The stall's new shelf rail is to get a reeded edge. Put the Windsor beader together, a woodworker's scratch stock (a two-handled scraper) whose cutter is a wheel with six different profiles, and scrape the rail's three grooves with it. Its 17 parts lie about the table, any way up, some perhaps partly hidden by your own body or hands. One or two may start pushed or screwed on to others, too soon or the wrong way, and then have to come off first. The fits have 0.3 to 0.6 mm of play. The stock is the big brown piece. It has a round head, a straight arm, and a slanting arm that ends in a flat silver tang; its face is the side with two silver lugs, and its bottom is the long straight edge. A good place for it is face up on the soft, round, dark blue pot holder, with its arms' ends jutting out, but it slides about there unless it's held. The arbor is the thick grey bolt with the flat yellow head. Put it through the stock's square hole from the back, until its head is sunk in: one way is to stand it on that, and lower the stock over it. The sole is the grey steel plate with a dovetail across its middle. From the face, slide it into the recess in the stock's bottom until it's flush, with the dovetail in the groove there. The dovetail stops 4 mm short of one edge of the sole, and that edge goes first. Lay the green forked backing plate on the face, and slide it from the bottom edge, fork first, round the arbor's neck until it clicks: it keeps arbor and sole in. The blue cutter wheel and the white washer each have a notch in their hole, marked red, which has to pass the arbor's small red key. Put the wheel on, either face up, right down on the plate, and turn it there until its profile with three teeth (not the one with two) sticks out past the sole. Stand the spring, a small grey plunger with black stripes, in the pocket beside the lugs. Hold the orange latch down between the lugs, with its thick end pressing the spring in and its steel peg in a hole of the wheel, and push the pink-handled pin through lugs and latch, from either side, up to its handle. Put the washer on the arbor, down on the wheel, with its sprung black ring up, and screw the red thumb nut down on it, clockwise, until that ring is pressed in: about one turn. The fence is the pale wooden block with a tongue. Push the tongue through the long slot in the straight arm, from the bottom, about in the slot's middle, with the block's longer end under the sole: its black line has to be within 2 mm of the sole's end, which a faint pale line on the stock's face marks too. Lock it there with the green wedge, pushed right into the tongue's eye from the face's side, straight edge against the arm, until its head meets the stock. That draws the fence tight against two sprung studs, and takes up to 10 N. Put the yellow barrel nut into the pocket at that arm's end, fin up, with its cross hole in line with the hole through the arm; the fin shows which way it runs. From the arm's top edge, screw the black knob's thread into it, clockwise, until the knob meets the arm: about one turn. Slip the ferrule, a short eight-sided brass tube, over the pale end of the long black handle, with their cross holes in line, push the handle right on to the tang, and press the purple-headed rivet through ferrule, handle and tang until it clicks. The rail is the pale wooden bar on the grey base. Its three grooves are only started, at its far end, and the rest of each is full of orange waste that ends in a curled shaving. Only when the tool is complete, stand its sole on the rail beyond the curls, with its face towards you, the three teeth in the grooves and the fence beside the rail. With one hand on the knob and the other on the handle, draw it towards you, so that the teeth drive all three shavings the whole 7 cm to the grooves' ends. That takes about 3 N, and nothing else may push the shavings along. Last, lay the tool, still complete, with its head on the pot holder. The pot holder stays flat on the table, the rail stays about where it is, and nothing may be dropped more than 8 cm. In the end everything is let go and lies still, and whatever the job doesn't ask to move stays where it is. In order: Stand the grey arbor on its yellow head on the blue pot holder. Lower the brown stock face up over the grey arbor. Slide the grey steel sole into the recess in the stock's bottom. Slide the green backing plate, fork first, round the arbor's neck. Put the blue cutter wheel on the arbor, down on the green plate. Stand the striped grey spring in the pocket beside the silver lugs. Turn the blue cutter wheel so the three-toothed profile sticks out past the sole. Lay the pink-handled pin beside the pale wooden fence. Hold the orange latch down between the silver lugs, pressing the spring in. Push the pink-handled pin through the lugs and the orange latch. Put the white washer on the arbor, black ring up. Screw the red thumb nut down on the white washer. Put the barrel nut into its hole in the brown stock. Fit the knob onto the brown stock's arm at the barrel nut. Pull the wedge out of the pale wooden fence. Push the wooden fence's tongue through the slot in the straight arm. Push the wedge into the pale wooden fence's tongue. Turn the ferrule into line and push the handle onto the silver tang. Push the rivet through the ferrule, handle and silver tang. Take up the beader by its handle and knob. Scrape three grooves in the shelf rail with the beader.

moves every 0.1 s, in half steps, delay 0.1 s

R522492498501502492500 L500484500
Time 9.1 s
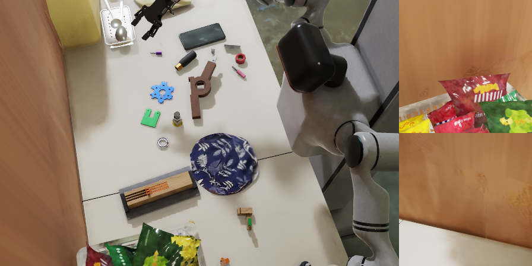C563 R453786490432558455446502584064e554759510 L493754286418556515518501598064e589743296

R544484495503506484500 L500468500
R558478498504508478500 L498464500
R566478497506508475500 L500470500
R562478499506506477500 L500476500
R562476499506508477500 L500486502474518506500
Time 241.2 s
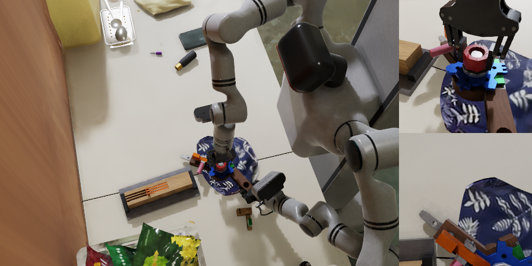C563 R518832395500600499600500510036e514712432 L538843381455571554577501563029e603753303

R500502502502602500490
R500502502502602498490
R500502502500600500490
R500502502500602500490
R502502502502600500490
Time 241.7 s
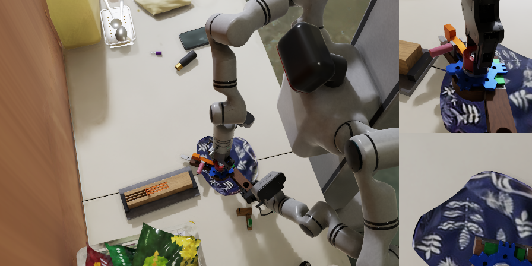C563 R518832395500600499563499422036e516709428 L538843381455571554577501563029e603753303

R502504500502602500490
R500504500500602500490
R500502500500602500490
R502502500500602500490
R502502500500602500490
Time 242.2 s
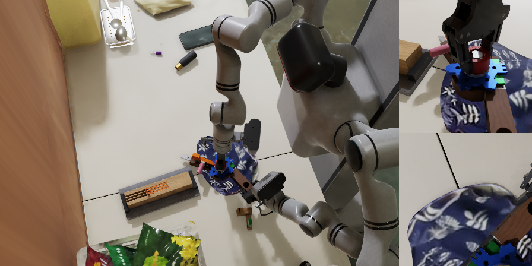C563 R518833395501600500469500405036e520706424 L538843381455571554577501563029e603753303

R500502500500556500490e504500496
R500502500500510500490e494506504
hold
hold
hold
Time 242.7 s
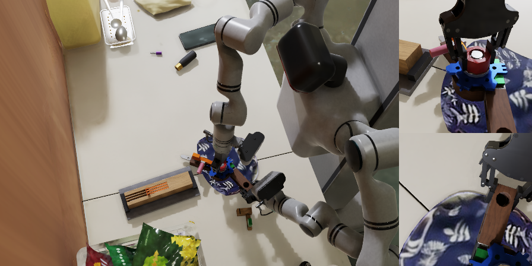C563 R518833395500600500447500415036e521705423 L538843381455571554577501563029e603753303

R500502500500500500514 L500500500500500500514
R500502500500500500509 L500500500500500500510
R500502500500500500507 L500500500500500500508
hold
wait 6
R500500500500500500460 L500500500500500500462
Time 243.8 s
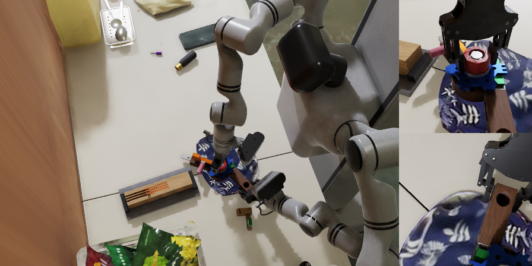C563 R518833395500600500447500415044e521706423 L538843381455571554577501563038e603753303

R500500500500500500460 L500500500500500500462
R500500500500502500465 L500500500500500500471
R500500500500500500465 L500500500500500500471
R500500500500500500465 L500500500500500500471
hold
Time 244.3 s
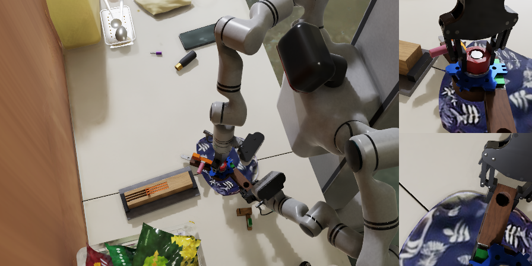C563 R518833395500600500447500415036e522705423 L538843381455571554577501563029e603753303

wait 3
R502500500500530500490
R502500500500562498490
R502500500500568500490
R502502500500570500490
R500502500500570500490
R500500500500572500490
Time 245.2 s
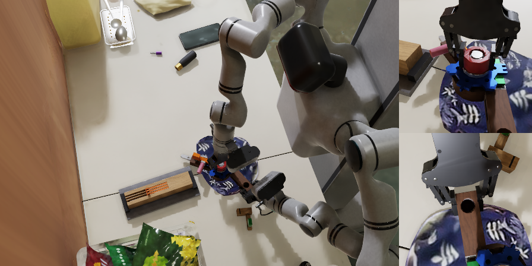C563 R518833395500600499408500462037e524704420 L538843381455571554578501563029e603753303

R500500498500542500490
R500500498500510500463
R500500496500502500463
R500500496500502500464
hold
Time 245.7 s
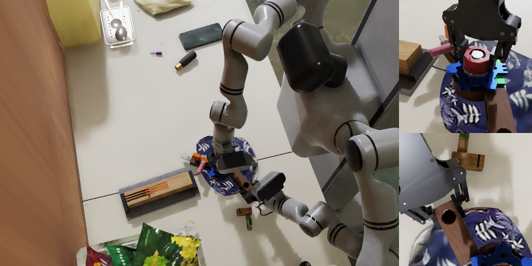C563 R518833395500600500402500478037e526704419 L538843381455571554578501563029e603753303

hold
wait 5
R500500498498502500514 L500500502500500500514
R500500498498502500508 L500500502500500500510
R500500496498502500506 L500500500500500500508
L500502496
